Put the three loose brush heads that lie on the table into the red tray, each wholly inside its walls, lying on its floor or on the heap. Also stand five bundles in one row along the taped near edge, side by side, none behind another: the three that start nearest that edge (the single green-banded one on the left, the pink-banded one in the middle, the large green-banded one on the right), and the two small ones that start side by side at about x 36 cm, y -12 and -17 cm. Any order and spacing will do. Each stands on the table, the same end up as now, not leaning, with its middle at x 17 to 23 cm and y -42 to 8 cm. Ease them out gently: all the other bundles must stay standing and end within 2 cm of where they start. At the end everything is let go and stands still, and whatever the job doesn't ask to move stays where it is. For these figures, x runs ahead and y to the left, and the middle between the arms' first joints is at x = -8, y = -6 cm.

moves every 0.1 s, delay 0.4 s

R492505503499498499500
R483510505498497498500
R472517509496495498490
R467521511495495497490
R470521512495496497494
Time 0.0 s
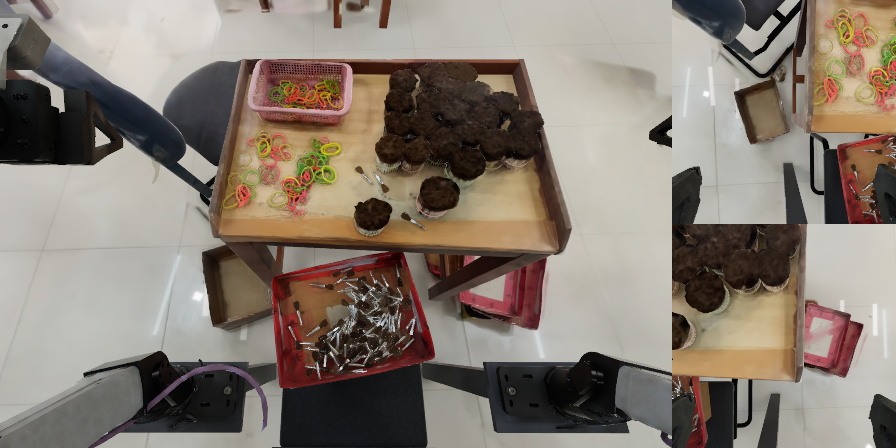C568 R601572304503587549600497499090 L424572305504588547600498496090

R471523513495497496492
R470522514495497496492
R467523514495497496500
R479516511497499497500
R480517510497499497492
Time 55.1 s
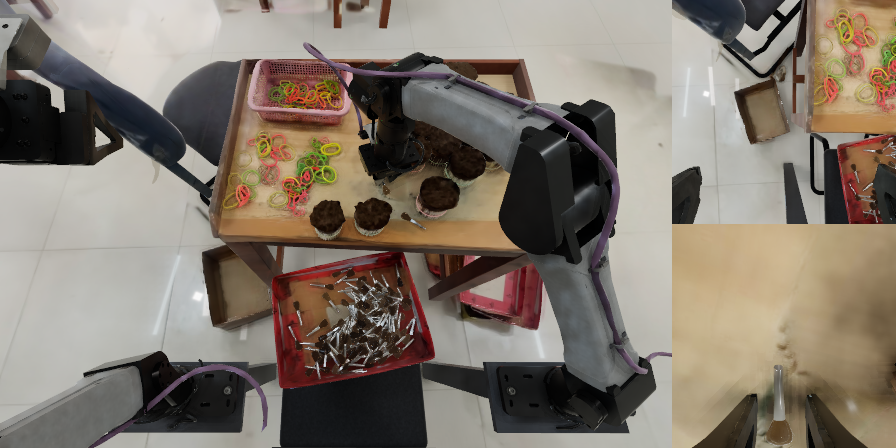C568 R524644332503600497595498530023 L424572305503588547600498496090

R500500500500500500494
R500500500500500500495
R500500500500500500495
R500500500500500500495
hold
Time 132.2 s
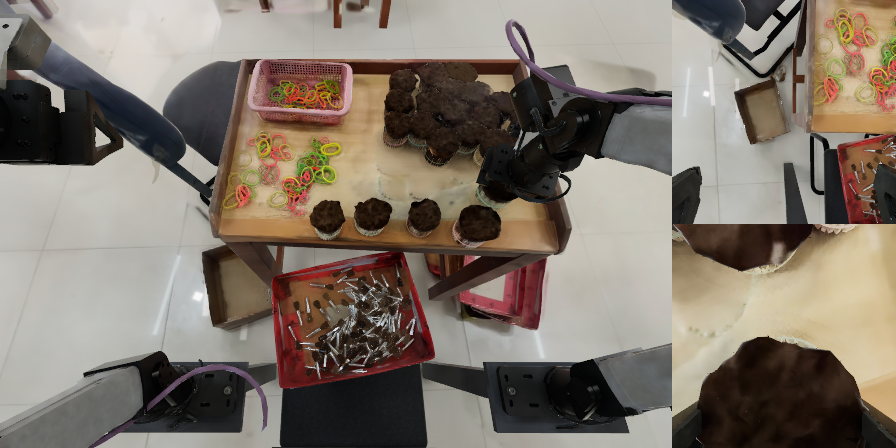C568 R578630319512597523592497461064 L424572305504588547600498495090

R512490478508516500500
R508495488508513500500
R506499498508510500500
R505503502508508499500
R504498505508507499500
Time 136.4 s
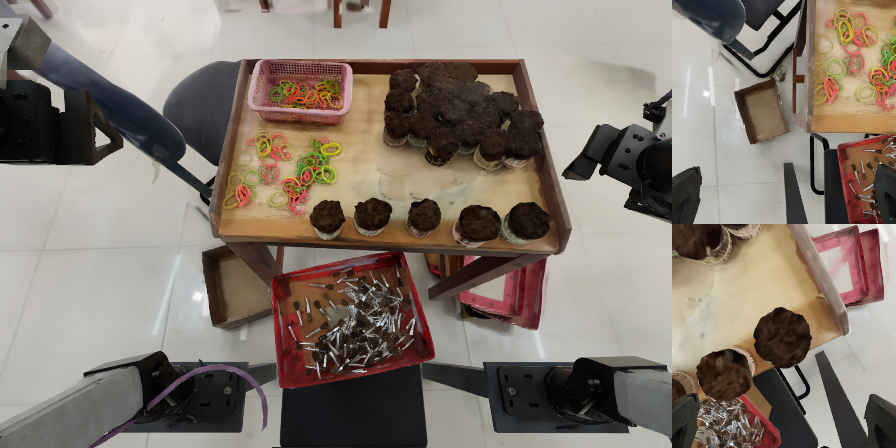C568 R590596300509596528587506451085 L424572305504588547600498495090

R496487495503498503500
R496487496504499503500
R497486497504499503500
R497486498505500502500
R497486498505500502500
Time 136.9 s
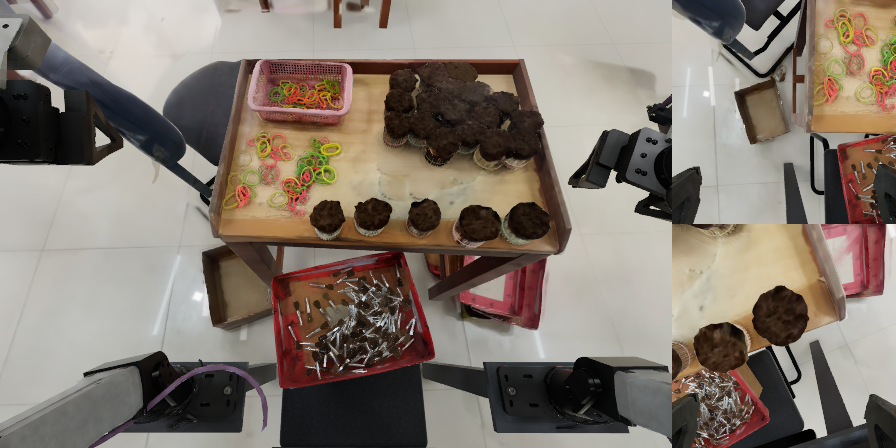C568 R589593296505597524591505458085 L424572305504588547600498495090

R497486498505500502500
R497486498505500502500
R497486498505500502500
R496486498505500503500
R496486498505500503500
R496486498505500503500
R497486498505500502500
R497486498505500502500
R497486498505500502500
R497486498505500502500
R497486498505500502500
R497487498504500502500
R497490498503500502500
R497491498503500502500
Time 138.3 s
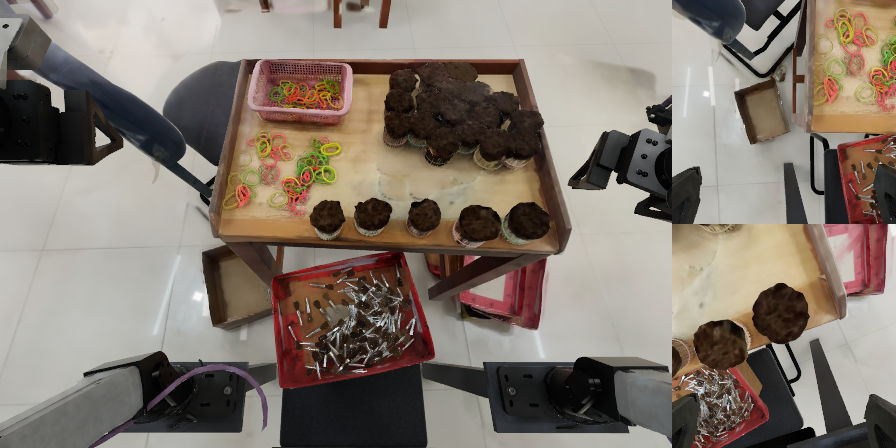C568 R589593296504597523591506459085 L424572305504588547600498495090

R497491499503500502500
R498491499503500502500
R498491499503500502500
R498491499503500502500
R498491499503500501500
R498491499503500501500
R498491499503500501500
R498491499503500502500
R498491499503500502500
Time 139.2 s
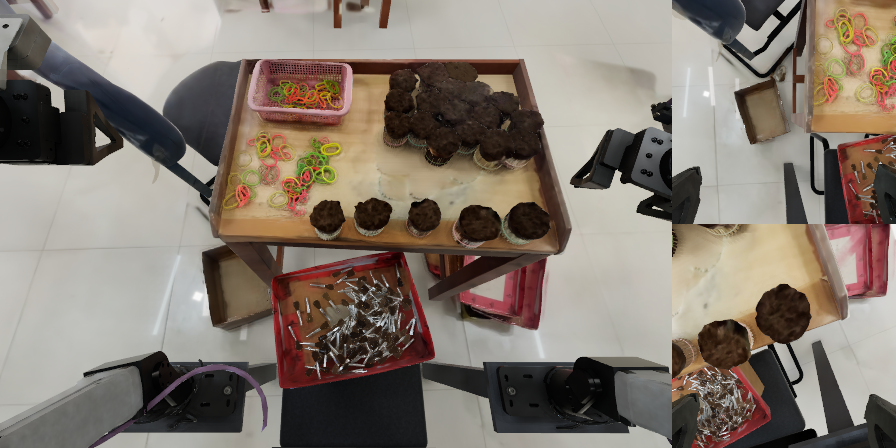C568 R589592296504597525591507459085 L424572305504588547600498495090

R498492499
R498493498
R499494499
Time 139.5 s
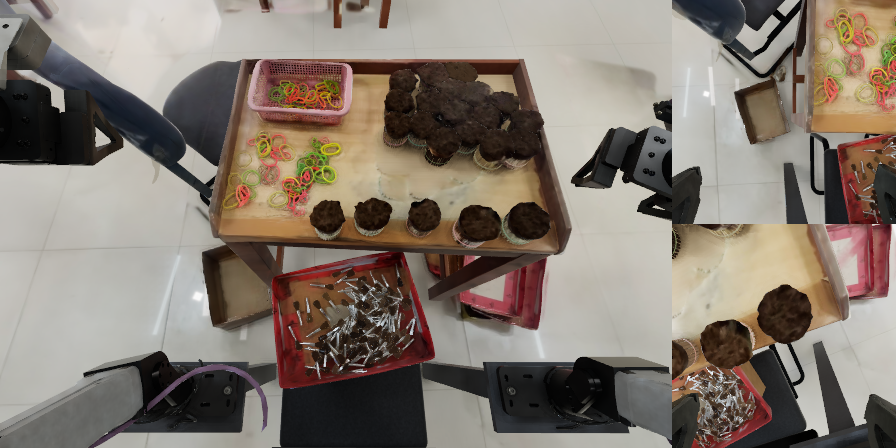C568 R589592296503597526591508459085 L424572305504588547600498495090

done
